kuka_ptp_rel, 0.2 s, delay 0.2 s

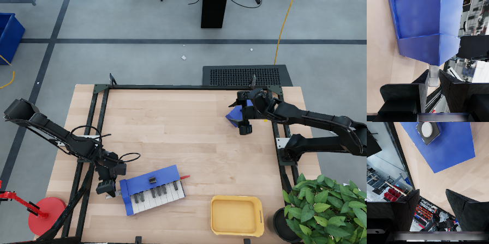R joints -35 63 31 -12 -6 131, 166 -198 116, 33 64 -69, -87 -9 -49, 55. L joints -24 56 9 -3 35 -55, -180 308 50, -73 -24 -63, -60 -20 77, 20. Camera -293 -2 1013, 42 2 -91, 1 -100 -2

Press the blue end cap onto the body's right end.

R: PTP_REL {A1 -2.58, A2 -2.45, A3 -1.27, A4 -1.55, A5 0.40, A6 8.72}
R: GRIP(55.3)
L: GRIP(6.9)
